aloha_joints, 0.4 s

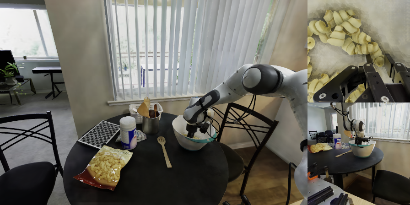R joints -12 47 16 -101 -8 140 -37, 617 46 35, -12 10 -99, -68 71 15, 25. Camera -89 521 736, 87 -26 -42, -28 -96 2
[-0.212, 0.818, 0.274, -1.756, -0.146, 2.446, -0.643, 0.28]

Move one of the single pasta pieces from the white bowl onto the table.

[-0.214, 0.879, 0.276, -1.686, -0.149, 2.433, -0.676, 0.28]
